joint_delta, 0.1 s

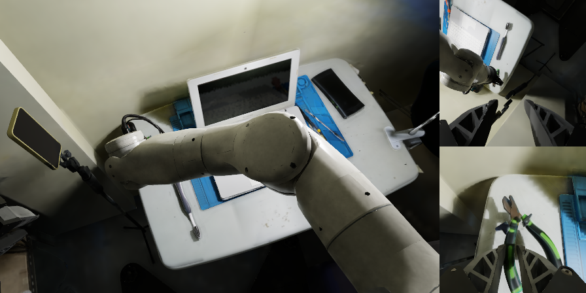R joints -12 -100 -32 -53 145 11 -51, 511 97 44, 47 0 -88, 12 -99 7, 16. L joints -36 16 14 -133 -11 -28 -83, 300 268 352, 32 -33 -89, -46 77 -45, 34. Camera 116 6 860, 40 -12 -91, -28 -96 0

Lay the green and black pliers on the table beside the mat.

R484479495564495528524484 L500500500500500500500501
